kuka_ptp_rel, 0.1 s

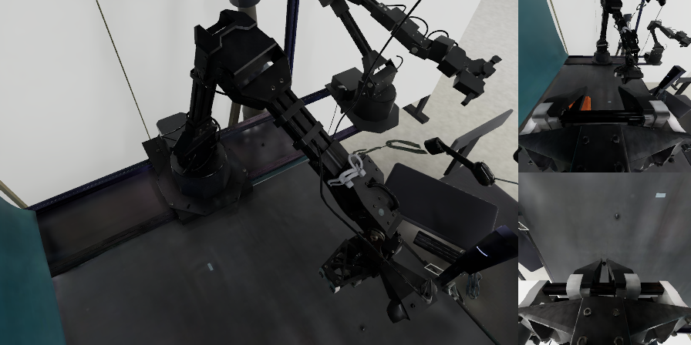R joints 21 18 15 1 57 21, -148 -98 54, 0 0 -100, 100 0 0, 7. L joints -1 -55 69 -2 -15 1, -5 182 274, -2 -98 -21, -100 1 2, 66. Camera 123 11 689, -30 -52 -80, -86 51 0

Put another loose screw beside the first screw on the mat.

R: PTP_REL {A1 -0.88, A2 3.81, A3 -5.66, A4 -0.01, A5 1.90, A6 -0.89}
R: GRIP(0.0)
